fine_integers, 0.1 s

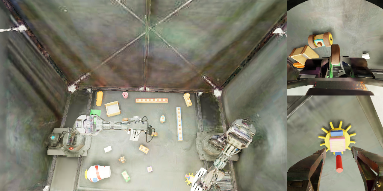R -219 -322 59, 1 -1 -100, -84 53 -1, 44. L 77 109 117, 13 50 -85, -99 11 -9, 19. Camera -219 11 1244, 44 0 -90, 3 -100 2
-21916,-32236,5855,-15148,27517,-227,4364,7726,10928,11745,-17967,19480,3993,1929

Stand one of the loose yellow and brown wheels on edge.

-21913,-32237,5847,-15150,27496,-223,4498,7530,10434,15296,-17396,18941,1903,0
